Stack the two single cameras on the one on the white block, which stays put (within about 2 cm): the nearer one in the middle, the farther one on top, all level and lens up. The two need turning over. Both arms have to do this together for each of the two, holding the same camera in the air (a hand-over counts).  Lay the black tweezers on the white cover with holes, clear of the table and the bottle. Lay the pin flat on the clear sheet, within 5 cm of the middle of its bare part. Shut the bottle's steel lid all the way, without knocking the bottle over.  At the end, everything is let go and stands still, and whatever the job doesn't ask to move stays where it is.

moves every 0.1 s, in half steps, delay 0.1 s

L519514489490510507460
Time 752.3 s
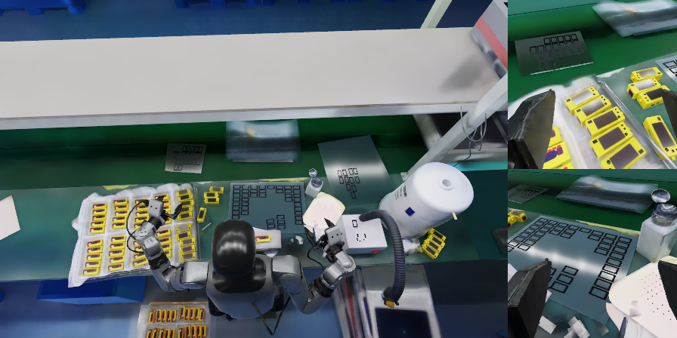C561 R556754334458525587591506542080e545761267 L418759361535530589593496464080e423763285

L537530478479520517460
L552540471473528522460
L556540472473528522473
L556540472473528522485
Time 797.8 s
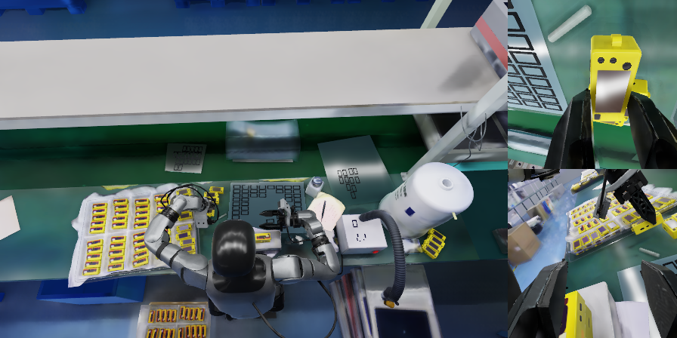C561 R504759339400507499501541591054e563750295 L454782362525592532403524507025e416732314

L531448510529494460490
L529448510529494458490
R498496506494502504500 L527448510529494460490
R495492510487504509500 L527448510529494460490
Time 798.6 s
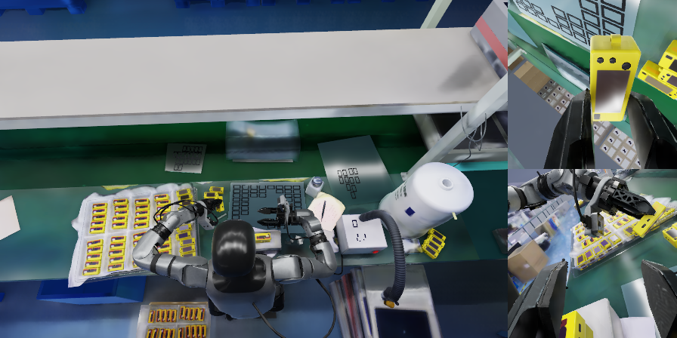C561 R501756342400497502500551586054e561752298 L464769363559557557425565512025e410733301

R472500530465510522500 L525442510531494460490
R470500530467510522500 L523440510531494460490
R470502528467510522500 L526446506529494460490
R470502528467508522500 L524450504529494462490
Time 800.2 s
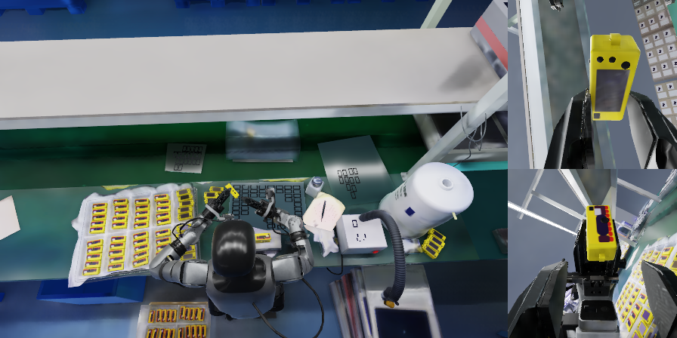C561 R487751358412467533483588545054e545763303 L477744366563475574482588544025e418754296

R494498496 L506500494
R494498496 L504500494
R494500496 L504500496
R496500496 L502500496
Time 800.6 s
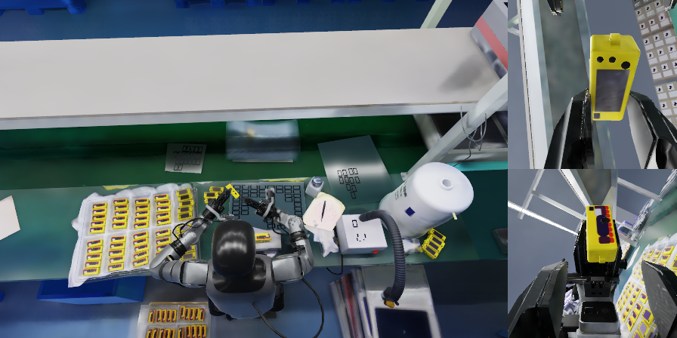C561 R486751358412466532483588545054e545763303 L477744366563475573482588545025e418755296

hold
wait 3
R492492507502502502496
R485484515
R477484517502502502490
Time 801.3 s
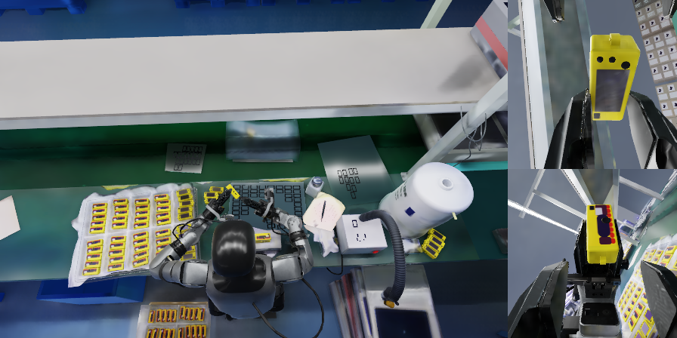C561 R485750358412465532482587545052e544763303 L477744366563475573482588545025e418755296

R477490517500502500492
R477494513500502500490
R479496513500502500494
R485498509498502500495
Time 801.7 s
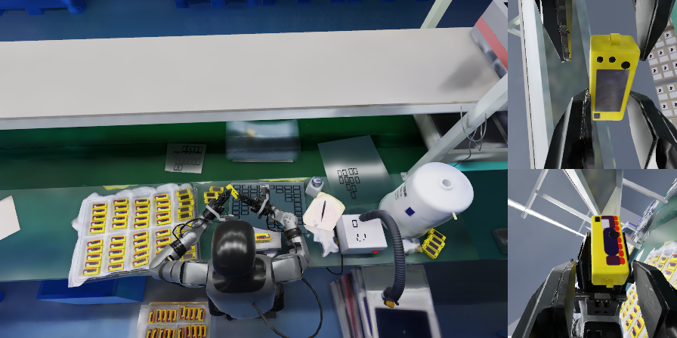C561 R481746360412464531481586546039e541764306 L477744366563475573482588545025e418755296

R490502507
R496502506498502498462
R498500504500500500463
R500498502500500500476
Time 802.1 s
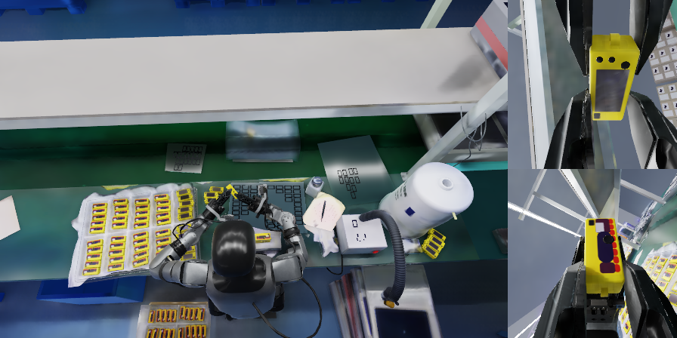C561 R479747361412465532482587546025e540764307 L477744365563475573483588545025e418755296

R500498502500500500476
R500498502502500500476
hold
Re492504499
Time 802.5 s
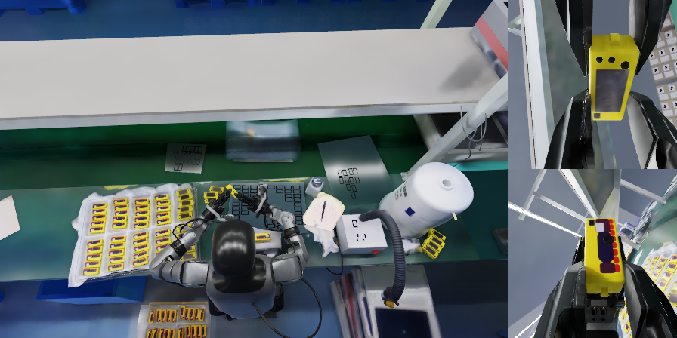C561 R479747361412465532482587545025e540764307 L477744366563475573483588545025e418755296

Re492504497
hold
L502502500498500502520
L502500500498500502520
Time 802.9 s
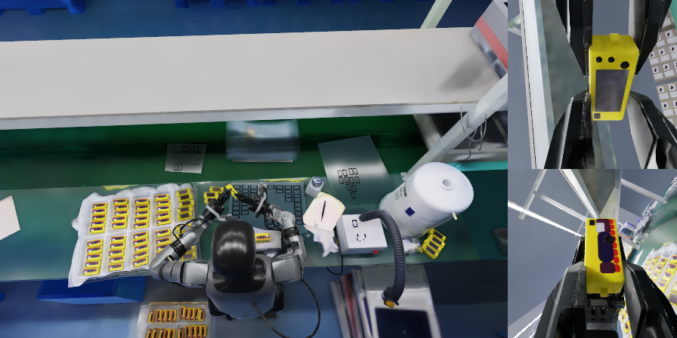C561 R479747361412465532482587546024e539764307 L477744366563475573483588545026e418754296

L500500500500500500517
L498494500
L498494500
hold
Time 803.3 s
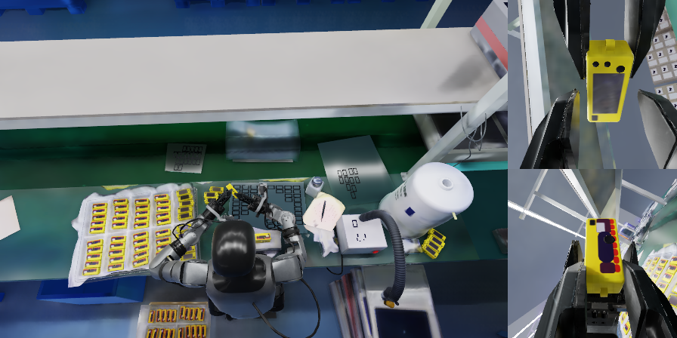C561 R479746362412464532482587547024e539764307 L478745365564476573482588545043e417754296

hold
R518506493506496492490 L481508489499504514486
R537510488517494485490 L462520473498510528486
R541512479523492479490 L466526472498516538491
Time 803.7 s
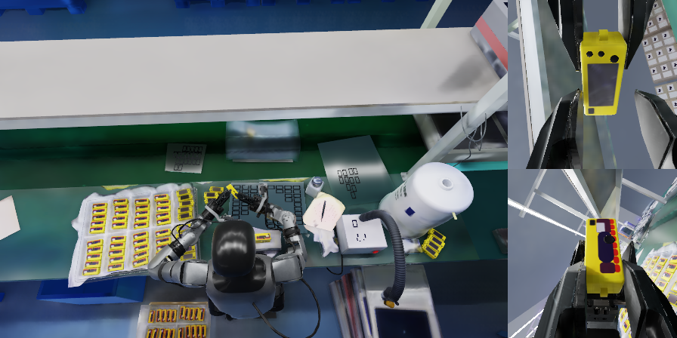C561 R481747361411466530484586548024e540763307 L475746364566479573478587545035e416752295

R534504472527492482490 L479530481496516538500
R522506465527490480490 L497530486498520538500
R520508463529490478490 L497536492497518540500
R519510461529490478490 L500540494497518542500
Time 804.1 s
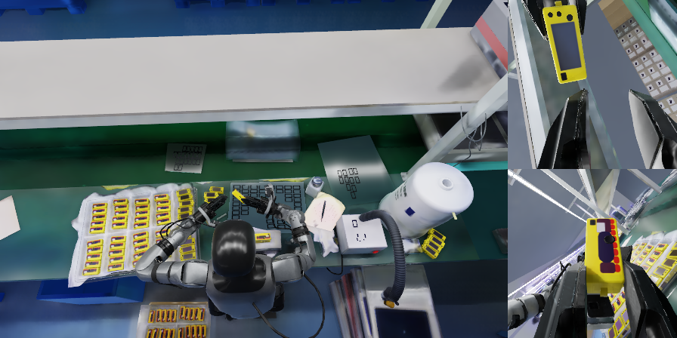C561 R487749355405474519491578562024e548760306 L472752360576499564461579547030e410741293

R519510461529490478490 L501546492495516544500
R518508463529490478490 L499548492493516546500
R518508465529492478490 L497550492493516546500
R518508463529492478490 L497550492493516546500
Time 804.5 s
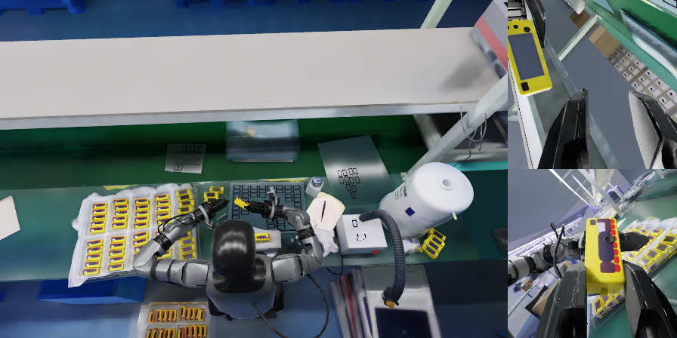C561 R490750350402483510495569572024e552758304 L473757359581517557449570551030e410738296

R520508463529492478490 L495552492495516546500
R522508465531492478490 L493550492495516548500
R522508467531492478490 L492550494495514548500
R522508467531492478490 L493550492493514546500
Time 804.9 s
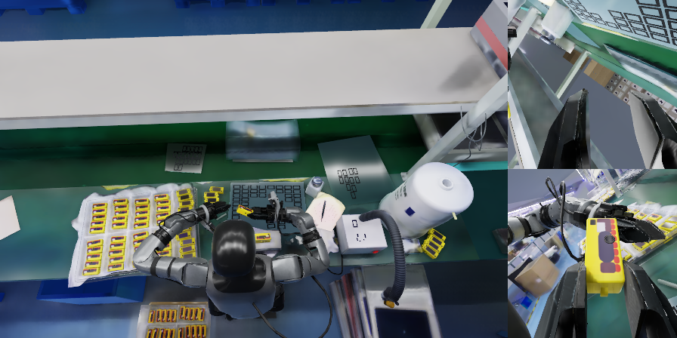C561 R493752342400496501499554584024e558754301 L473766357578542546437553557030e410735300

R522506467532492476490 L493552492493514546500
R522508469532492476490 L491550491493514546500
R522508469531492478490 L488548493495514546500
R524512469529494478490 L482546493495514546500
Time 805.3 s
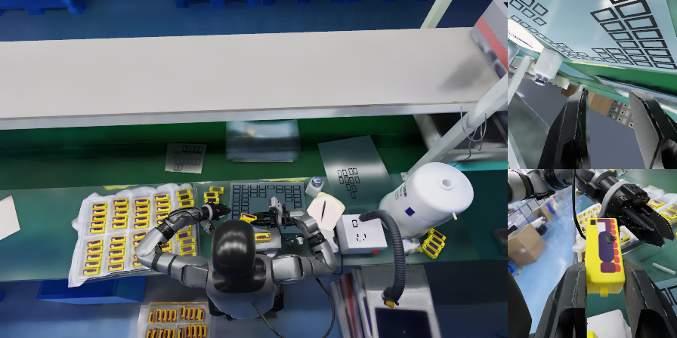C561 R496753336400508496499541591024e562751297 L473772356570560539432539562030e412735305

R526512470531494478490 L478544495495514546500
R528516472532492476490 L472542496495514546500
R530518474534492476490 L468540498493514546500
R530520476529492478490 L466536500495514544500
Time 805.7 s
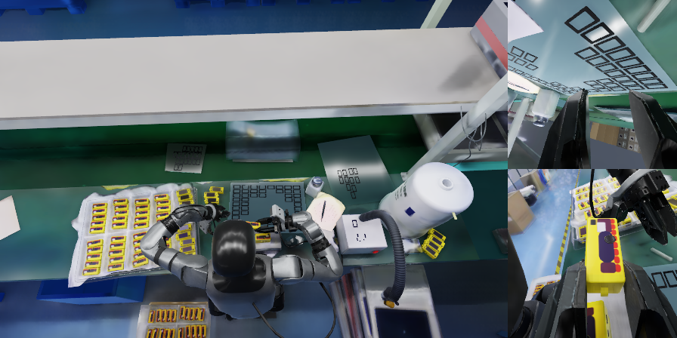C561 R500756329403523492498523597024e565747292 L471779355554578530432520570030e415734311

R525516480527494482490 L468530500495510540500
R521514485523496483490 L470524500496508532500
R516510493515498489490 L478514501497504520500
R514508495513498491490 L482512503499502516500
